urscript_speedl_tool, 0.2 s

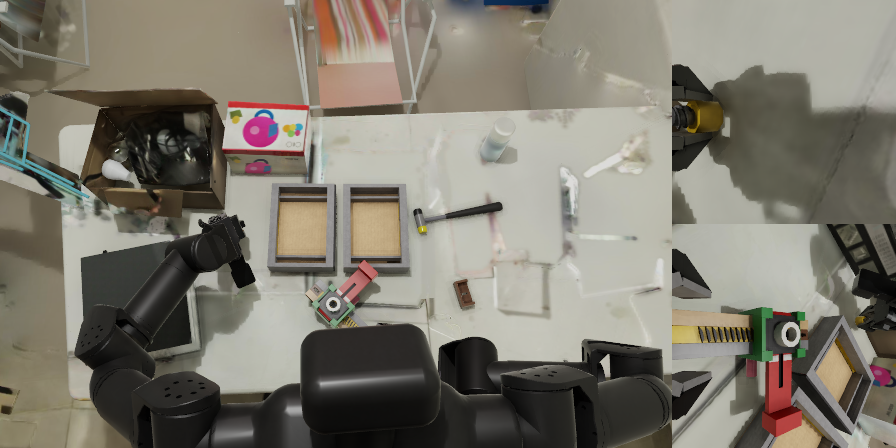R 59 1207 149, -50 70 50, 70 0 71, 63. L -299 1282 446, -20 86 46, -91 1 -40, 26. Camera 1308, -1 94 33, 100 1 0

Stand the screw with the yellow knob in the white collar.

speedl(in_tool([0.000, 0.000, 0.000, 0.00, 0.00, 0.00]), a=5) # right
rq_move(102) # right
speedl(in_tool([-0.096, 0.000, -0.183, -0.01, 0.02, 0.01]), a=5) # left
rq_move(255) # left
